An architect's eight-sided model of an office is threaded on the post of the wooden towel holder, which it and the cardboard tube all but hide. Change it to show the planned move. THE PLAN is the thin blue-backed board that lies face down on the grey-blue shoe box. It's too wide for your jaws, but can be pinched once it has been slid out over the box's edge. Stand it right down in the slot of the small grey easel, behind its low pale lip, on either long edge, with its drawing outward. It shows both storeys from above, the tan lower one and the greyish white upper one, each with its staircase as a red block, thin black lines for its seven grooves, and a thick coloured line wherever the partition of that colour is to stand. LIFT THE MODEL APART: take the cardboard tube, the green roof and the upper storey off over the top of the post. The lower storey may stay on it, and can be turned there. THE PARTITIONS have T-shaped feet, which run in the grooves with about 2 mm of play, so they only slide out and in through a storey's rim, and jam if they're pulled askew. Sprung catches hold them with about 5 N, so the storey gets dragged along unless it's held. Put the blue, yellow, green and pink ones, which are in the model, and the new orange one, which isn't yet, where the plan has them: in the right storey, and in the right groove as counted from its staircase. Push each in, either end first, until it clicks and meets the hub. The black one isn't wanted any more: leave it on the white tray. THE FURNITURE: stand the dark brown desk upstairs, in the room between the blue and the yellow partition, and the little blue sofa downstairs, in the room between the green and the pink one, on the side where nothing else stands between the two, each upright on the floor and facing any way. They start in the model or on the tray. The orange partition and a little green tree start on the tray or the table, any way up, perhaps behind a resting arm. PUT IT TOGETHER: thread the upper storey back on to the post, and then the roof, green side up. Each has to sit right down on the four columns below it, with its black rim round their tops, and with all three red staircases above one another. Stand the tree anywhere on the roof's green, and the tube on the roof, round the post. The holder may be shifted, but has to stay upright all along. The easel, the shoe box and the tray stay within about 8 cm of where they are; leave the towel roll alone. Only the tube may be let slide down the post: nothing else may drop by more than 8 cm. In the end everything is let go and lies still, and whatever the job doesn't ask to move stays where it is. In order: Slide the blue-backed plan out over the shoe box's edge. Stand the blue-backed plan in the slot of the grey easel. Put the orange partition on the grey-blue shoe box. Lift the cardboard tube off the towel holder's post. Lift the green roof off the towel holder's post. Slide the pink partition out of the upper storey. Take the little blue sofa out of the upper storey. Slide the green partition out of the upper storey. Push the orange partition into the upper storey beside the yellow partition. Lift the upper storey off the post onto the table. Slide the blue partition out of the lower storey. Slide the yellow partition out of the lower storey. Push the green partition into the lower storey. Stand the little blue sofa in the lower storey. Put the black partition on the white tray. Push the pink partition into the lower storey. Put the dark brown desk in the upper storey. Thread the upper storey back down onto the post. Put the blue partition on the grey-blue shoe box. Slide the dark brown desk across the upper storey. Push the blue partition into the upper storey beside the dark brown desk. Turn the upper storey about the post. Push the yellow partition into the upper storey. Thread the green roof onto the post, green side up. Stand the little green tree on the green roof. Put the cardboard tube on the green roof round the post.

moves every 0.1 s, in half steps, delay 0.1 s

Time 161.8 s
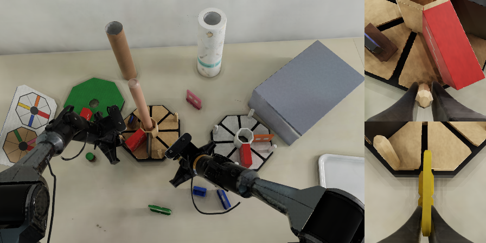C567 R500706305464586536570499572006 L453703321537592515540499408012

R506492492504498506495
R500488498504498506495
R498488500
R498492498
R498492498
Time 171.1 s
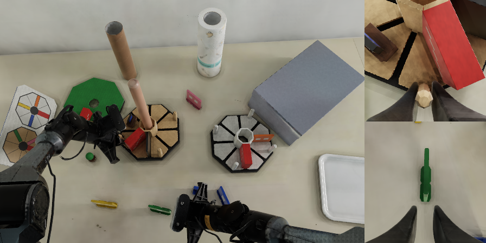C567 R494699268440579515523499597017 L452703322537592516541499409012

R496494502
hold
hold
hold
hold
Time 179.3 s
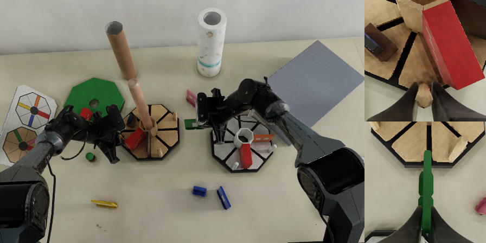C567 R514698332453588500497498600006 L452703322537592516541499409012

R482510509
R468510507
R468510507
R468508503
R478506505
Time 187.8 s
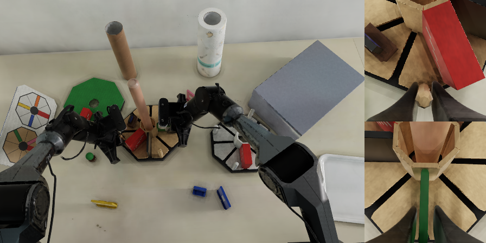C567 R488705332452588500498500600017 L453703322537592515540499408012

R540432498
R543428480506508490500
R544436464513516483500
R535466430523530475500
R522490403533538473500
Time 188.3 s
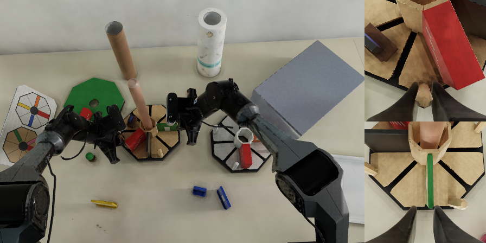C567 R497693327459591507506495600017 L453703322537592515540499409012

R519506393539536486500
R523512397544530500500
R532512411539518520500
R534508421535508534500
R536508424520496547500
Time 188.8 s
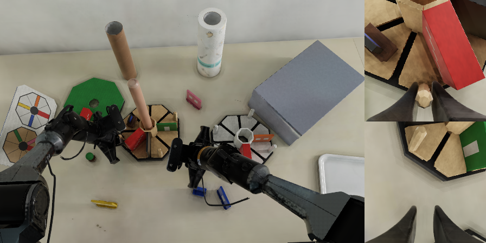C567 R505696304466586537525470592017 L453703322537592515541499409012

R529504437510492548500
R519502443498486540500
R529504433478484541500
R546510416464480542500
R546512418460482536500
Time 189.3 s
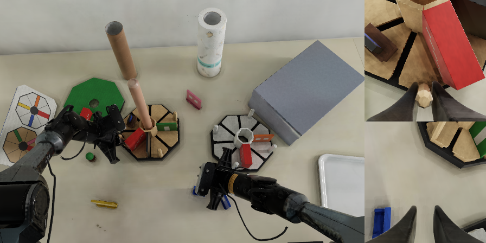C567 R515699292441574533528481594017 L452703322537592515541499409012

R537506430465484528500
R516498457479490517500
R505494474490494510500
R499496484496496506500
R498496490
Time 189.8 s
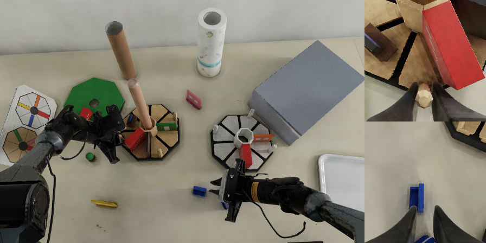C567 R519700285431570519525498597017 L452703322537592516541499409012

R498498490
R498498490
R500500490
R500500494
hold
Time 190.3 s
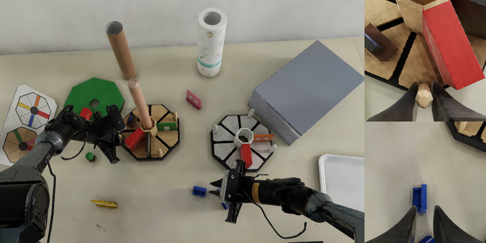C567 R519700284430569518524499597017 L452703322537592516541499409012

hold
hold
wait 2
R494508502498500496500
R486516503498500494500
R473532511498502492500
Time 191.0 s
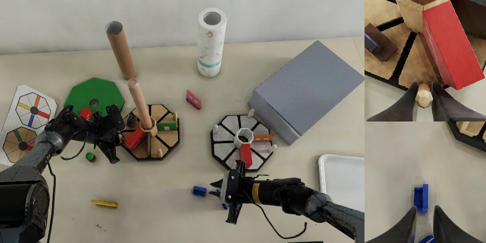C567 R519700283430570517523499597017 L452703322537592516541499409012

R463546516498502490500
R459548522500502492500
R461550520500504492500
R471544515500504494500
R482540509498504494500
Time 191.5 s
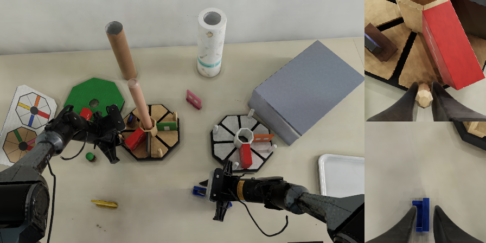C567 R510706286431570517523499597017 L452703322537592516541499409012

R498532502496502492483
R506524496496500492483
R510524492494500492500
R510524494494502490500
R510514492494500492500
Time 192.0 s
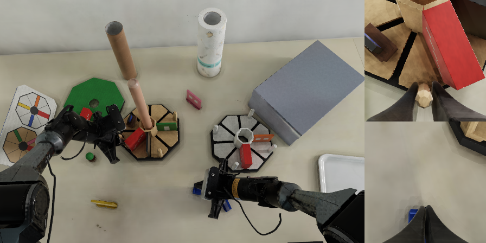C567 R509707287431570518524498597000 L452703322537592516541499409012

R510506492496500492500
R510490494496500492500
R510474496498500494500
R506468498
R502470504
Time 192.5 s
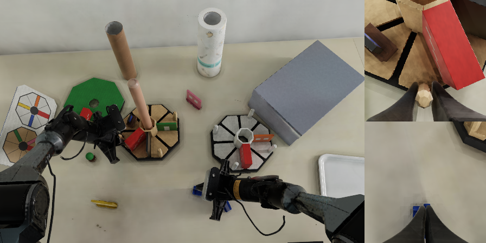C567 R510704285432572515522501597000 L452703322537592516541499409012

R502482508
R499490512
R499496512
R497496514
R497496514
